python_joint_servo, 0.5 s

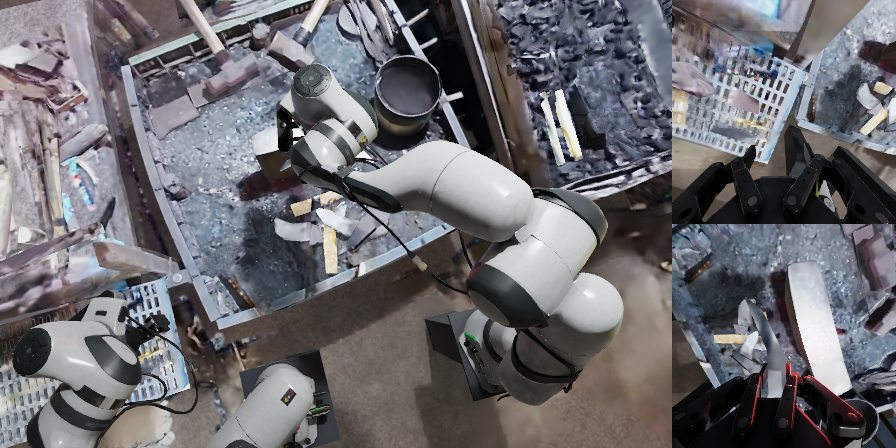R joints 29 25 2 -98 -3 123 -47, 579 30 314, 2 -2 -100, 98 -19 3, 32. L joints 34 -33 13 -161 9 123 13, 218 531 336, -6 -6 -100, 44 -90 2, 81. Camera 198 92 1304, 18 -5 -98, -25 -97 0
right.servo_j([0.506, 0.443, 0.029, -1.707, -0.053, 2.152, -0.826])
right.gripper.move(0.032)
left.servo_j([0.587, -0.574, 0.234, -2.804, 0.158, 2.145, 0.225])
left.gripper.move(0.081)

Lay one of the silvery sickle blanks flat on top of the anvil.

right.servo_j([0.453, 0.857, 0.078, -1.056, -0.072, 1.897, -1.164])
right.gripper.move(0.000)
left.servo_j([0.267, -0.713, 0.148, -2.969, 0.132, 2.229, 0.421])
left.gripper.move(0.080)
